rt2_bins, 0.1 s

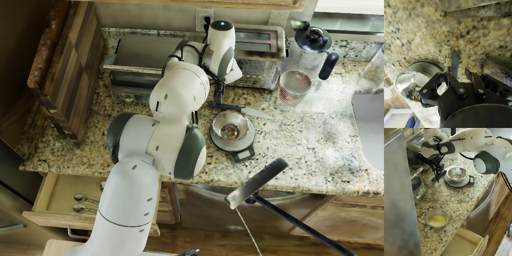R 701 -234 57, -6 -5 -100, 98 -18 -5, 48. Camera -30 -193 1040, 51 5 -86, 8 -100 -1

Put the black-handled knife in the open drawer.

0 127 128 120 128 128 128 114
